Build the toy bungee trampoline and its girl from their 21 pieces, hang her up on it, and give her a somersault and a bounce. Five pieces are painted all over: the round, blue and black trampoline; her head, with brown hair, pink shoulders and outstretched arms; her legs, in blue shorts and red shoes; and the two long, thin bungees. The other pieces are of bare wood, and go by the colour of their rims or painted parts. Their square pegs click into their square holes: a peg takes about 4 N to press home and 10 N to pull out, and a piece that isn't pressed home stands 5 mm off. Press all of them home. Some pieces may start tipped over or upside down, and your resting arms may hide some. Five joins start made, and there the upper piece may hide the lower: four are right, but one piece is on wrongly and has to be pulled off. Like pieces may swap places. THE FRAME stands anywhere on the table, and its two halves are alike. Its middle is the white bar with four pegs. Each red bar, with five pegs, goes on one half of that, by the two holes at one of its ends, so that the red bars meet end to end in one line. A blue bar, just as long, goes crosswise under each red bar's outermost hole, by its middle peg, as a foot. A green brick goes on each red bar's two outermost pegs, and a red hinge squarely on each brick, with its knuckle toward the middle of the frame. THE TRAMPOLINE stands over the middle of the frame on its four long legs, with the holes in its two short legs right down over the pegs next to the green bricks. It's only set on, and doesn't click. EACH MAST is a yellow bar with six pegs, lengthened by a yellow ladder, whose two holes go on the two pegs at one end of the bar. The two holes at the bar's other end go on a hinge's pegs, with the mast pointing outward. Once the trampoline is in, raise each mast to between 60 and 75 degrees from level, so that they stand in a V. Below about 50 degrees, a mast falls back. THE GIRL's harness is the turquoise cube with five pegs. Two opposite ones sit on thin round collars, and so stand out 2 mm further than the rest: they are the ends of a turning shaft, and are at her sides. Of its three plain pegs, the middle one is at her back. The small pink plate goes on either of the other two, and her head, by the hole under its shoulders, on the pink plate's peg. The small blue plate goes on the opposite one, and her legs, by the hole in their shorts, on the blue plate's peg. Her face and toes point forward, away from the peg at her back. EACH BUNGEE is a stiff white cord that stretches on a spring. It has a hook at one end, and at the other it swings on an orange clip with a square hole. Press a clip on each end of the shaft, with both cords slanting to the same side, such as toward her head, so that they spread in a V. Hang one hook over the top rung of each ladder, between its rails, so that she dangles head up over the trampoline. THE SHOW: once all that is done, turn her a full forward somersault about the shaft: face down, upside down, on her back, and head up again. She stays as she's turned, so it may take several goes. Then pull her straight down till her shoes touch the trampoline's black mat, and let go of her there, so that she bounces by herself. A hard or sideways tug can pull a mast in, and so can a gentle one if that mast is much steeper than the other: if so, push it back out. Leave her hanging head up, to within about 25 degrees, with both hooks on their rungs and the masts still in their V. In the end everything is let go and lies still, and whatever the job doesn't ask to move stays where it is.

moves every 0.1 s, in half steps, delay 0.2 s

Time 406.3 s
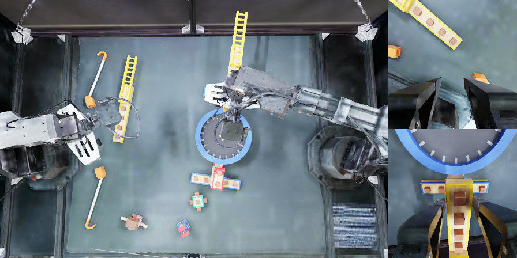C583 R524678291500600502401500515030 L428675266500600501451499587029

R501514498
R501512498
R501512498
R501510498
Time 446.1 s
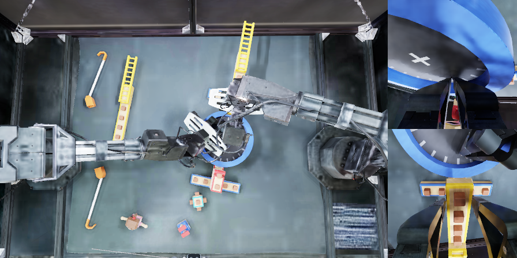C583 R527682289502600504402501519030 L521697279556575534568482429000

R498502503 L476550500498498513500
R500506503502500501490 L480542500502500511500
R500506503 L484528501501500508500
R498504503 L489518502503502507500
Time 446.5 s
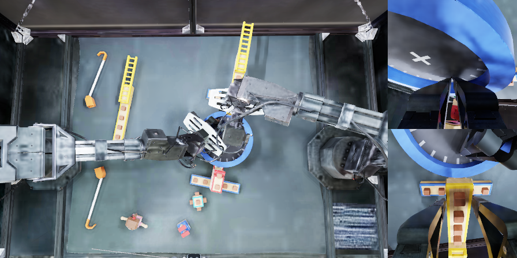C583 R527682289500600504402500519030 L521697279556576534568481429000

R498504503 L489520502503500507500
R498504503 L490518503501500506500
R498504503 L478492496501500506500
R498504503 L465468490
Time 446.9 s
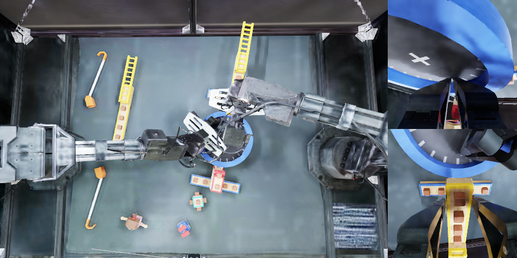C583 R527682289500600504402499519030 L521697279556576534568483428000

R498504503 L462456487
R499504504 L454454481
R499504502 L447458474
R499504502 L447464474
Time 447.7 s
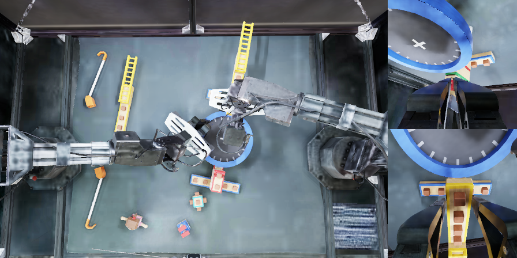C583 R527682289500600504402499519030 L509684277554576535569484429000

R500504503 L472500484
R500504503 L476502485
R500504503 L479504485
R500504503 L481508486
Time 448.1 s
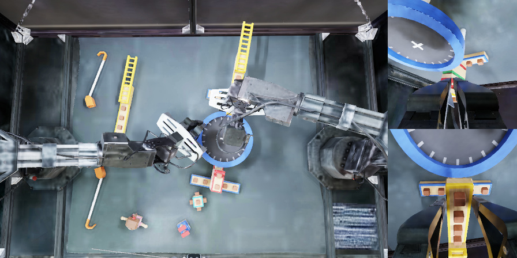C583 R526682289500600504402499519030 L504682276554576535569484429000

R500504503 L482506487
R502504501 L482506487
R502504501 L484508488
R500504503 L491510489
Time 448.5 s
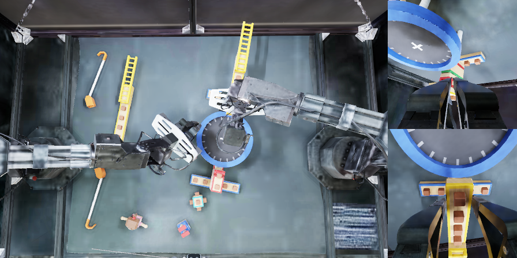C583 R526682289500600504402499519030 L501680276554576535568484429000

R502504501 L495514489
R500504503 L497514490
R502504501 L497514490
R500504503 L497514490
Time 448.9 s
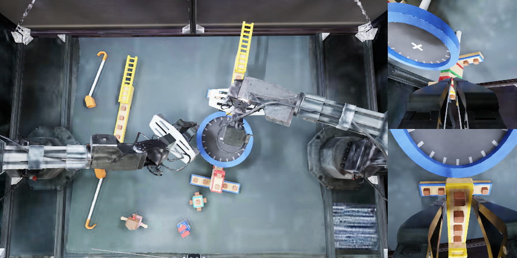C583 R526682289500600504402499519030 L499679275554576535568484429000

R502504501 L497514490
R500504503 L497514490
R502504501 L497512493
R500504503 L498514496
R500504503 L499510494
R500504503 L499510494
R500504503 L499510494
R500504503 L499510494
L499510494
R500502503 L498510496
L500510497
L498508499
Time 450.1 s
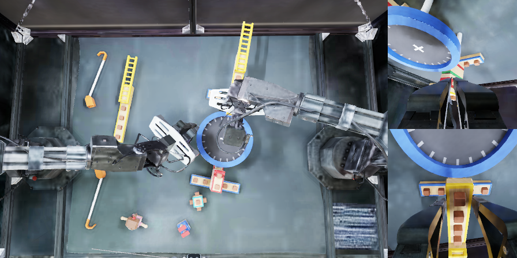C583 R526682289500600505402499519030 L499680274554576535568484429000

L498508499
L498508499
L498508499
L498508499
L500506500
L500506500
L500504500
L500504500
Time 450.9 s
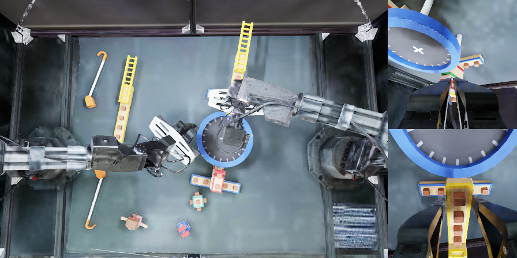C583 R526683289500600505402499519030 L499680274554577535568485429000

L500504500
R500498500500500500518 L523512502509508504500
R500500500500500500518 L549518504518516506500
R500498500500500500515 L567516507524522505500
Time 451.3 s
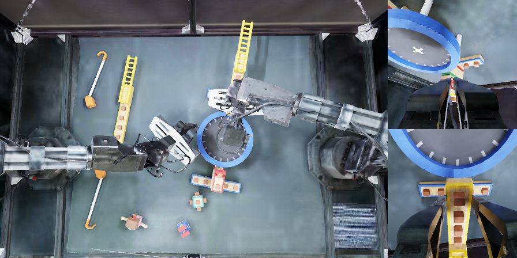C583 R526683289500600505402499519030 L499680274554577535568485429000

L572512506525526503500
R503508520497500500500 L575522510520520502500
R503516537496502502500 L574530514514514501500
R504516535 L554522514510508500500
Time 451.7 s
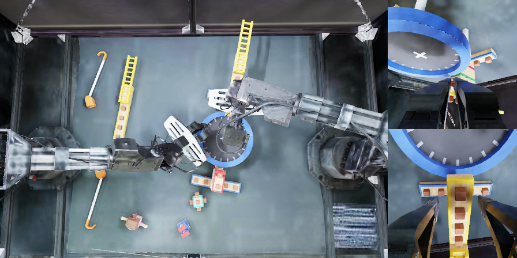C583 R526683289500600505402500519047 L508685275554575538561496421000

R504516532 L539524518
R501516526497500500500 L532526521
R501516526 L531528522
R501512526 L526522522
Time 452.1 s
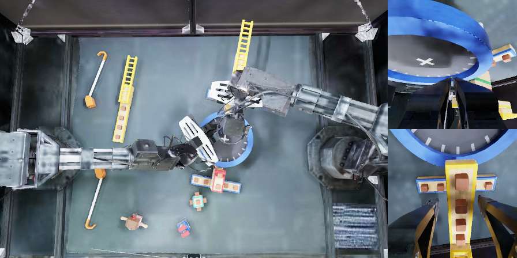C583 R527686294500600503402500520047 L518692275556573538555502417000

R500508517 L520512517
R499510512 L513498512
R502514511 L509494511
R502514511 L506492512
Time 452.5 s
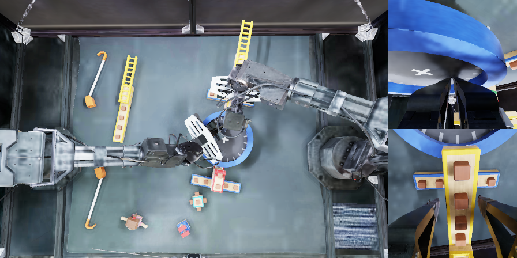C583 R528688298501600502402500520047 L521697277556573539555502416000

R503516510 L506494512
R504516508 L505492511
R504518508 L505494511
R506518505 L505494511
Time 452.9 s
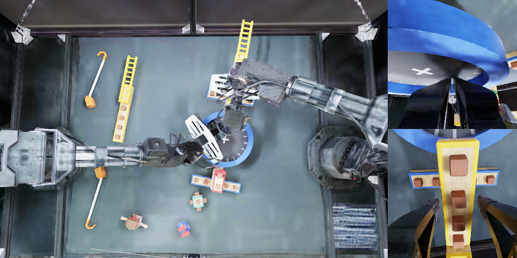C583 R527690300500600502402499520047 L521697277556573539555502416000

R508512503 L505492511
R507508500 L505492511
R506506499 L505492511
R507506497 L503492510
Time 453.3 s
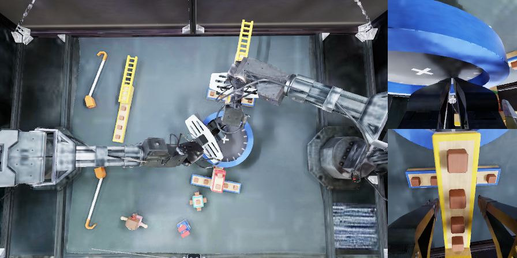C583 R527691301499600502402499520047 L521697277556573539555502416000

R507506497 L503496507
R506506499 L500496503
R504506498
R504504498
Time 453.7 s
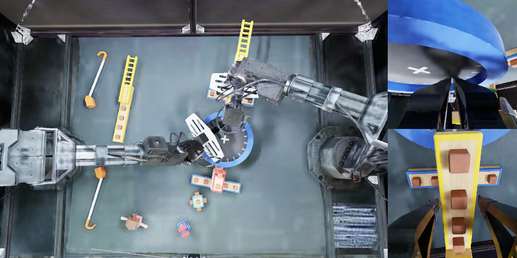C583 R528692301500600502402499520047 L522696278556573539555502417000

R504502498
R504502498
R504502498
R504502498
R504502498
R504502498
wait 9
L501502498
R500500500 L501508498
R500500500499500502460 L496522499496498502500
R500500500499500502460 L492534497495496504500
R502500501500500500467 L482548497493494507500
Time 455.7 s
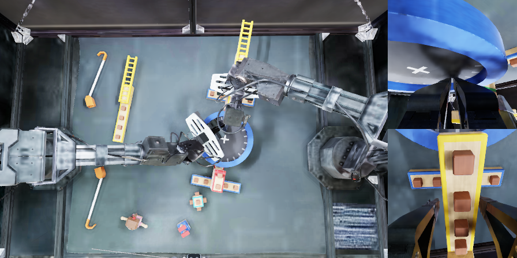C583 R528692301500600502402500520040 L522696278557572539556501417000

R502500501500500500470 L477554498492494511500
R502500501500500500470 L477550498495494511500
R502500501500500500470 L476556495493494513500
L471564496492494514500
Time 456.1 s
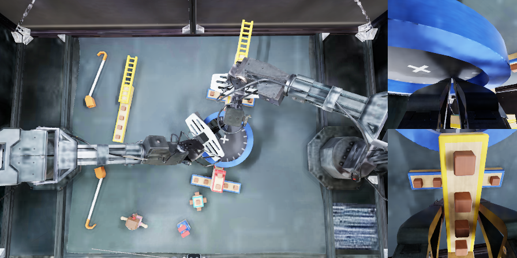C583 R528693301500600501402500520030 L522698278556573538557499418000

L468568494492494514500
L468570494494494515500
L463576493493494517500
L462578495491494519500
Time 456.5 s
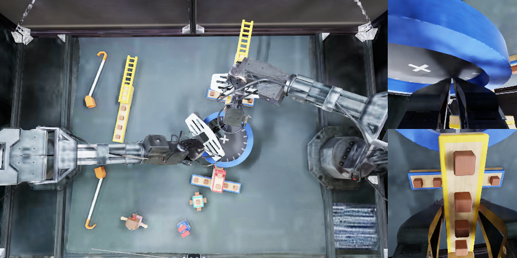C583 R528693301500600501402500520030 L522698278556574538558497419000

L461582492491492519500
L457590491490492520500
L457588491492492521500
L458588494493494520500
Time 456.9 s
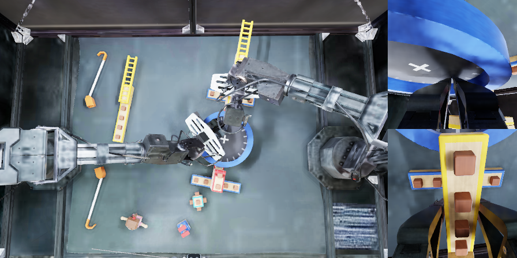C583 R528693301500600501402500520030 L522698278556574537559496419000

L456590493495494521500
L458590494495494521500
L458590494495496521500
L458590494495496521500
L458590494495494521500
L456590493495496521500
L456590493495496521500
L458588494495494521500
L459588492495496521500
L456590493495496521500
L458588494495496521500
L459588492495496521500
R499496502 L456588493495496521500
R498492503502500501490 L456588493495496521500
R495486506505500504490 L456590493495496521500
R494484508506500505490 L459588492495496521500
R493480507506500505490 L459588492495496521500
R491478509509500504490 L456588493495496521500
R490474510511500505490 L456588493495496521500
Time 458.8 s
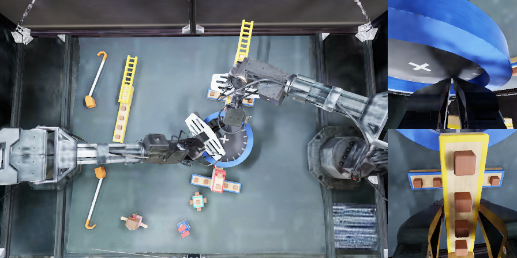C583 R528692301500600501402500520030 L522698278556574537560495420000

R490470510511498505490 L456588493495496521500
R489468512513498507490 L456588493495496521500
R489464515513498507490 L456588493495496521500
R488460516513500507490 L459588492495496521500
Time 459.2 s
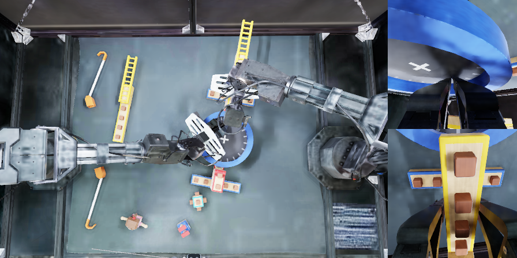C583 R528692301500600503402500520031 L522698278556574537560495420000

R488458516513500507490 L456588493495496521500
R487456518513500509490 L456588493495496521500
R487454518511498508490 L456588493495496521500
R487452518510500510490 L459588492495496521500
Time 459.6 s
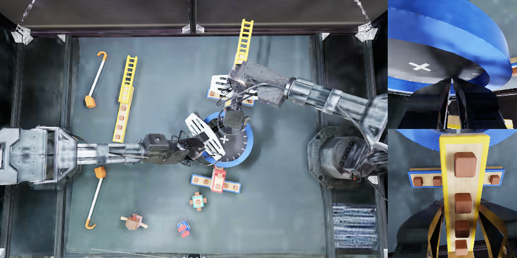C583 R528692301501600505402500519031 L522698278556574537560495420000

R487450518510500510490 L459588492495496521500
R488450516510500510490 L456588493495496521500
R487450518510500510490 L456588493495496521500
R488450516510500510490 L458588494495496521500
R487450518510500510490 L458588494495496521500
R485450517510500510490 L457590491495496521500
R485450517510500510490 L457590491495496521500
R487450518510500510490 L457590491495496521500
R487450518510500510490 L455590494495494521500
R485450517509500511490 L455590494495494521500
R485450517509500511490 L455590494495494521500
R489472512500500510490 L458582494489490519500
R491492506493500510490 L458576494483484517500
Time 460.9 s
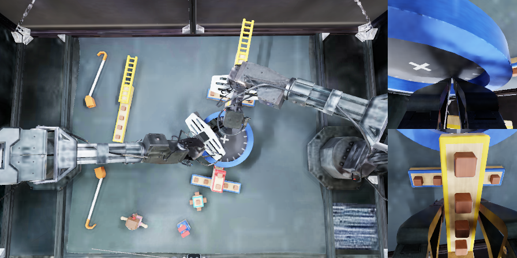C583 R529692301502600505402501520031 L522698278556574537560494420000

R494496505493500507490 L468562494489490515500
R496506502 L476546495496498512500
R499508502498500499490 L484530498503502510500
R499508502 L490518497505504506500
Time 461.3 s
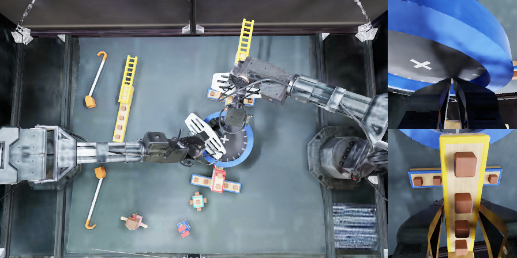C583 R529691301499600502402498519031 L522698278555575535562490423000

R499508502 L494506498506504505500
R500510500 L500494497506504502500
R500510500498500499517 L486470492
R499508502498500499517 L478444486
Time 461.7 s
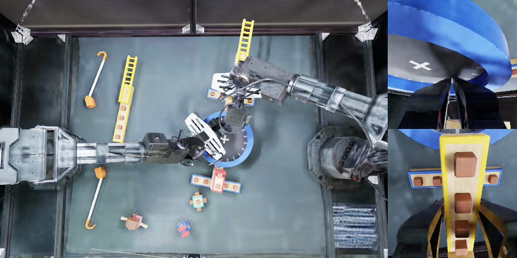C583 R529691301499600502402498519031 L521697278555575536561493421000

R499508502500500497514 L476448485
R497504498 L466450478
R494504495 L454450474
R492504494 L460458476
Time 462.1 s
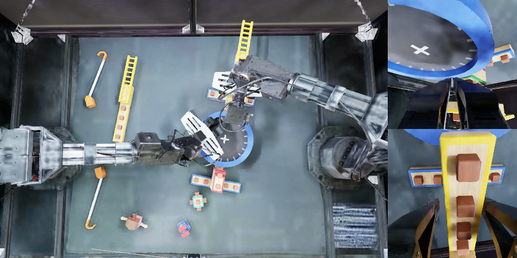C583 R529692302499600502402499520046 L518689278555575538562494422000

R493482493 L476480482
R493456493 L488500489
R491442496 L494508491
R487436498 L496508492
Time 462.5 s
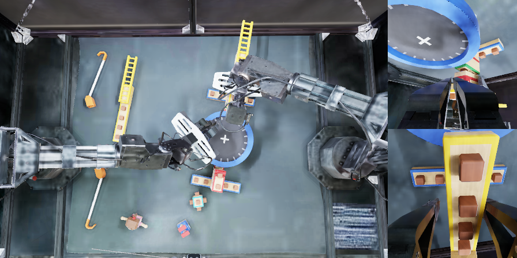C583 R530692302500600501402500520046 L513682276555574538562494422000

R487444498 L496508492
R488460496 L496508492
R490466497 L497506490
R490468497 L497506490
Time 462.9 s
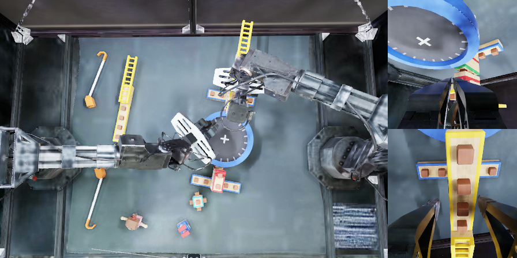C583 R530684302501600501402501520046 L513682276555575538562494422000

R488466499 L497504493
R488466499 L497504493
R490468497 L497504493
R488468499 L497506493
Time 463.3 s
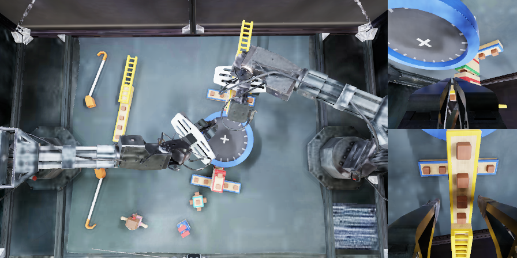C583 R530681302501600500402501520046 L513682276555575537562494421000

R488470499 L499504494
R490476497 L499504494
R490480497 L498504496
R490484497 L498504496
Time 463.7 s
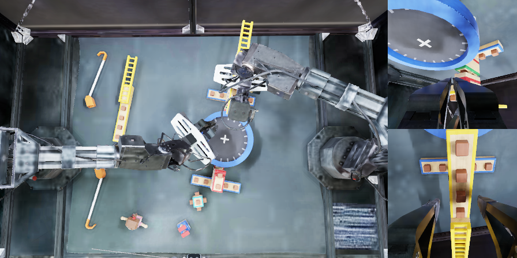C583 R530677302501600500402501520046 L513682276555575537561494421000

R488486499 L498504496
R488486499 L498504496
R488486499 L501502496
R490486497 L501502496
R490486497 L501502496
R492490497 L501502496
R492492497 L501502496
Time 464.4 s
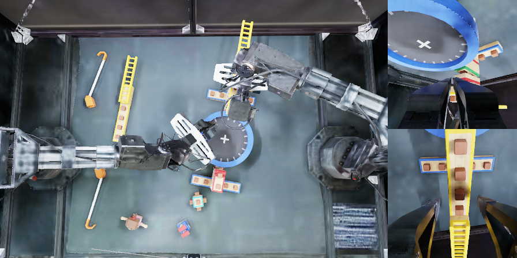C583 R530676302501600501402501520046 L513682276555575537561494421000

R492492497
R492492497
R492492497
R492492497
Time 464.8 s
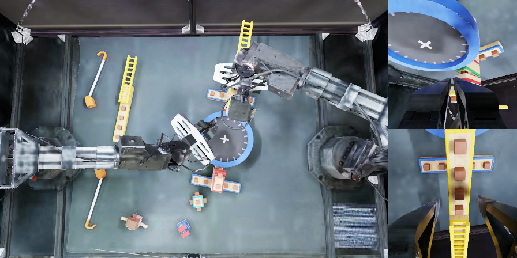C583 R529676302501600501402500520046 L513682275555575537561494421000

R492492497
R495496496
R498498496
R498498496
R498498496
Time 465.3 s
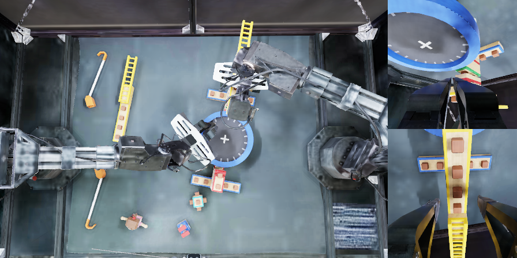C583 R529675302500600501402500520046 L513682275555575537561494421000

R498500496
R498500496
R498500496
R498500496
R498500496
R498500496
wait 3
R498512489490500503500
R499520482485500504500
R502524480482500504500
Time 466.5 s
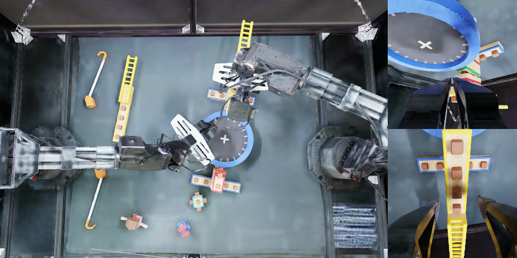C583 R528675301499600501402499520046 L513682275555575537561495421000

R505520489487500501500
R507524497493502500500
R507528500
R508530503
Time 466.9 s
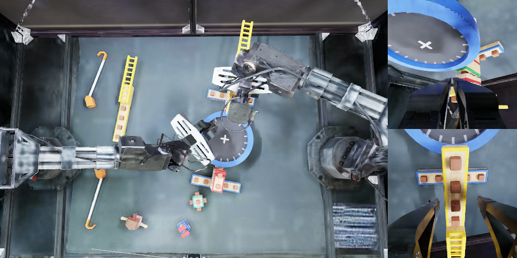C583 R527677298496600493402497519046 L513682275555575537561495421000

R508530503
R508532503
R508532503496500495500
R508526503496500495500
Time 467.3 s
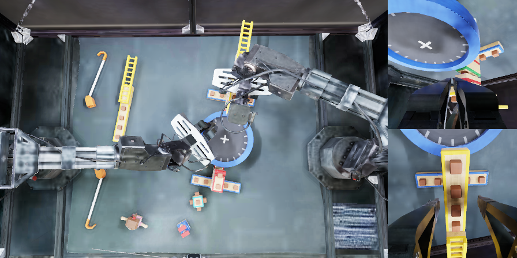C583 R527679297495600493402496520046 L513682275555575537561495421000

R508520503
R508516503
R508516503
R508516503
